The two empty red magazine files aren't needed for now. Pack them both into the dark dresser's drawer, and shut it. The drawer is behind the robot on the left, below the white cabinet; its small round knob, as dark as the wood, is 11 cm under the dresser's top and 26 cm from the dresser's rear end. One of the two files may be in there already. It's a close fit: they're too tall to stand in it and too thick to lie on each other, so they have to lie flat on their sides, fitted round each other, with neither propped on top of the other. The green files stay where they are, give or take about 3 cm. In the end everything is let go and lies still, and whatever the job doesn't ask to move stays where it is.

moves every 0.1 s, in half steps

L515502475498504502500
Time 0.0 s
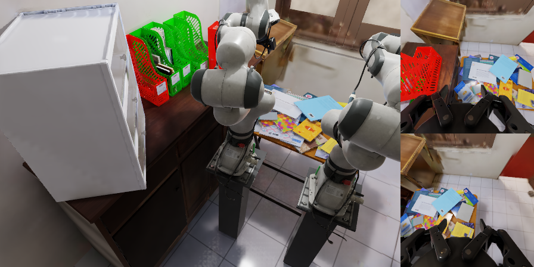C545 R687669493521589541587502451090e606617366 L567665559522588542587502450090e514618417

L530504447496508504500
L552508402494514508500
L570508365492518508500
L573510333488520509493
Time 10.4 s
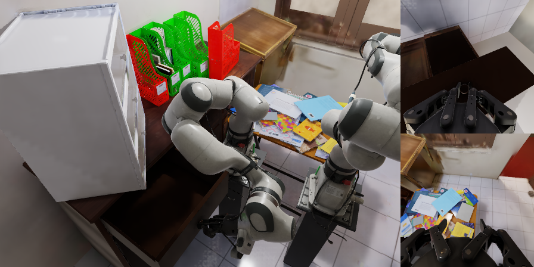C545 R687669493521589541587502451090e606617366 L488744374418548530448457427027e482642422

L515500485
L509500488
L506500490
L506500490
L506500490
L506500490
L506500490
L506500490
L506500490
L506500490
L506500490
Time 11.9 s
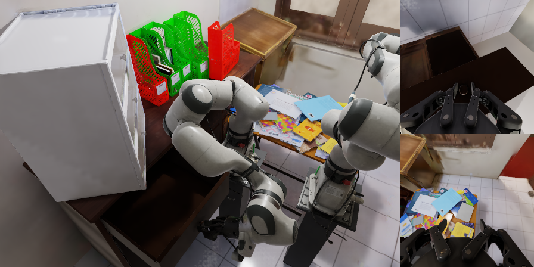C545 R687669493521589541587502451090e606617366 L489745372418548531447457427043e482643421

L504498500
L502496504
L500494508
L498492508
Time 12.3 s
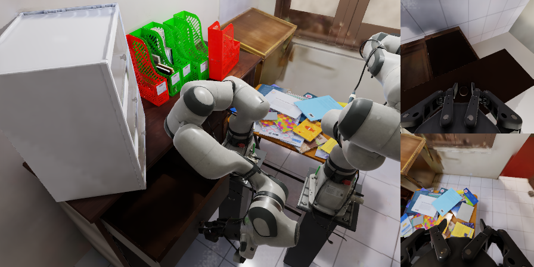C545 R687669493521589541587502451090e606617366 L490745371418547531448456427043e483643419

L498492508
L498492508
L500494506
L520480493
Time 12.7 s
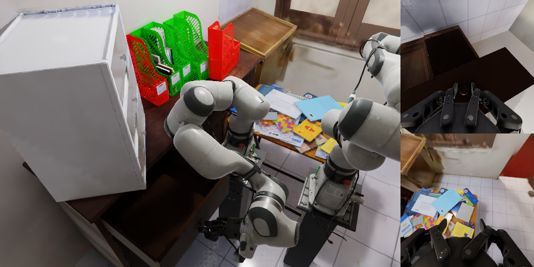C545 R687669493521589541587502451090e606617366 L490745372417546532447456427043e484643419

L541464478
L557434471500500498500
L564412467
L574404503501504478500
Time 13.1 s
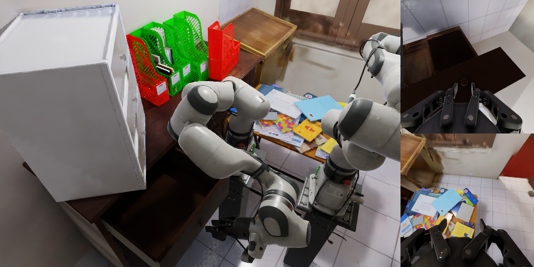C545 R687669493521589541587502451090e606617366 L498737369418548533446457428043e486641418

L578404542502508458500
L586406586503510438500
L587410616503512424500
L592422632506512420500
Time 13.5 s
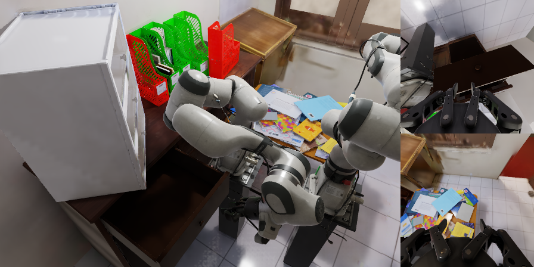C545 R687669493521589541587502451090e606617366 L514721381437567541430476432043e481635428

L598434636506512418500e403496656
L610442637503512422500e412520640
L620446633503512424500
L626446632499512432500
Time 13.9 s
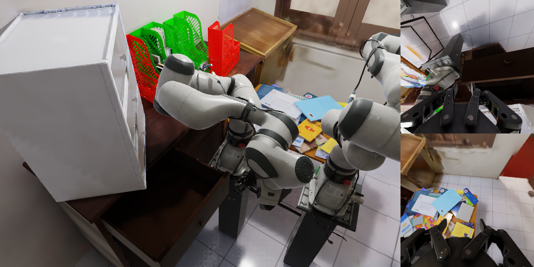C545 R687669493521589541587502451090e606617366 L529709402468581549422506438043e470634447

L630444630497512438500
L632442632490512450496
L632440632486510459500
L628438636479508469500
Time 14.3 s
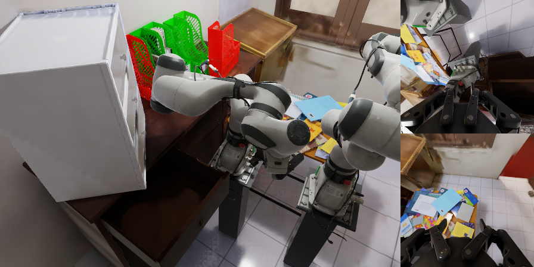C545 R687669493521589541587502451090e606617366 L548698422489586550422524442039e464639458

L624436638475506477500e477530561
L616436641469502485500e486514551
L606438643464502490500
L592444648462498494500
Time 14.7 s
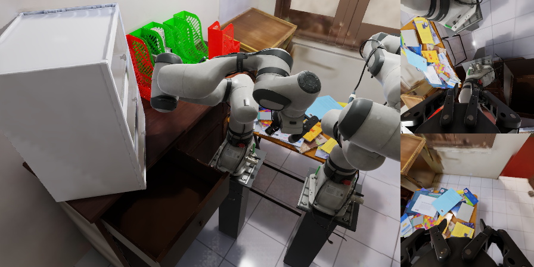C545 R687669493521589541587502451090e606617366 L565686444495592540424522439039e462640462

L583448652462496498500
L567454659468492501500
L555458667472490501500
L536466672482486501500
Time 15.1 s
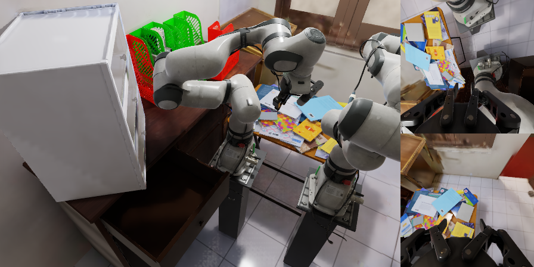C545 R687669493521589541587502451090e606617366 L574678467492596527426513434039e464637460

L524474675490486504500
L512482677504484506500
L504488676512484511500
L498490678521482515495
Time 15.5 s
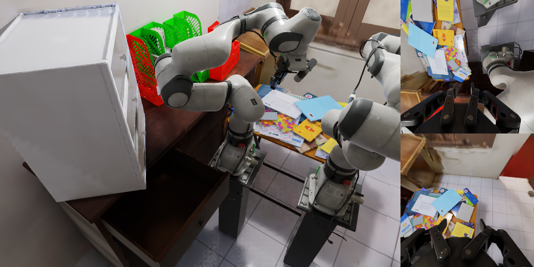C545 R687669493521589541587502451090e606617366 L573672499486595529434513426038e471630451

L496490680525482519495
L494490682529482523495
L496490684529482527500
L494490686525482531500
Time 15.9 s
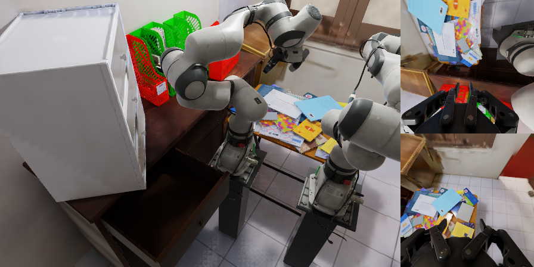C545 R687669493521589541587502451090e606617366 L569669528471585544440520423033e482619446

L494492688523482533500
L492498690517484533500
L491504692513484531500
L489512692509484528500
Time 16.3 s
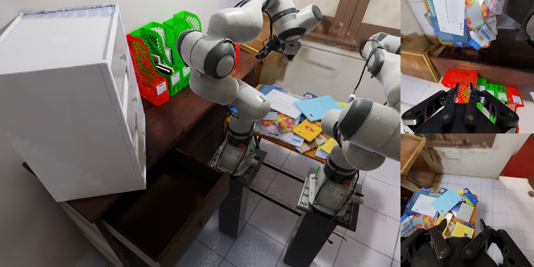C545 R687669493521589541587502451090e606617366 L563666556453573551443519420033e501603448

L487518694507484526500
L487526696505486526500
L487532698505486524500
L491538698505486526500
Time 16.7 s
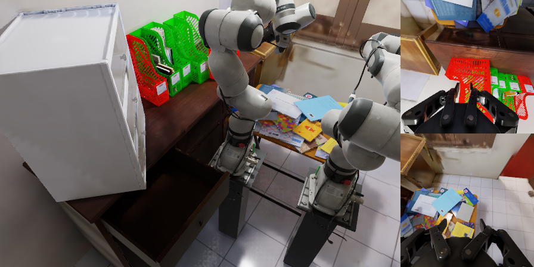C545 R687669493521589541587502451090e606617366 L556667584439562550445512417033e521592463

L495542700505486528500
L504546688503486530500
L510548677501488530500
L517546649501490528500
